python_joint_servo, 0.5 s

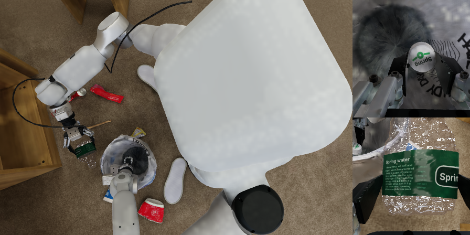R joints -16 44 -20 75 13 11 -66, 513 -123 309, 9 76 -65, 95 14 29, 84. L joints 151 72 -70 -92 -142 10 -18, 373 -11 150, 0 -33 -95, -40 -87 30, 33. Camera 123 37 1180, -7 -17 -98, -93 36 0
right.servo_j([-0.274, 0.772, -0.357, 1.305, 0.235, 0.200, -1.156])
right.gripper.move(0.084)
left.servo_j([2.644, 1.254, -1.217, -1.606, -2.478, 0.172, -0.307])
left.gripper.move(0.033)

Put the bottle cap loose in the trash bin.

right.servo_j([-0.273, 0.768, -0.359, 1.303, 0.234, 0.199, -1.155])
right.gripper.move(0.068)
left.servo_j([2.856, 1.396, -1.191, -1.372, -2.421, 0.187, -0.363])
left.gripper.move(0.000)
